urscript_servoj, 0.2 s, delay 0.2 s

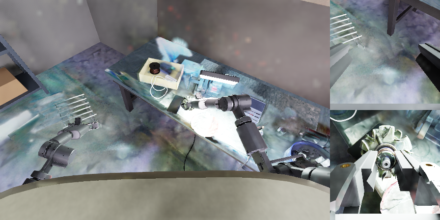R joints -68 92 80 -75 7 56 -7, 702 -182 146, 63 18 -75, 28 -96 0, 22. L joints -81 -90 105 -100 18 44 -23, 604 412 102, 75 0 -66, 2 -100 2, 78. Torso joints 66. Base. Camera 119 2 865, 59 -3 -80, -3 -100 1
servoj([-1.1784, 1.5970, 1.3988, -1.3003, 0.1268, 0.9791, -0.1258]) # right
rq_move(182) # right
servoj([-1.4054, -1.5662, 1.8249, -1.7463, 0.3113, 0.7744, -0.3958]) # left
rq_move(0) # left
set_torso([0.066])
set_base([0.000, 0.000, 0.0000])

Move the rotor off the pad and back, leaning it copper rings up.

servoj([-1.3391, 1.4764, 1.4098, -1.5746, 0.2195, 1.0647, -0.1288]) # right
rq_move(255) # right
set_base([0.000, 0.000, 0.0016])
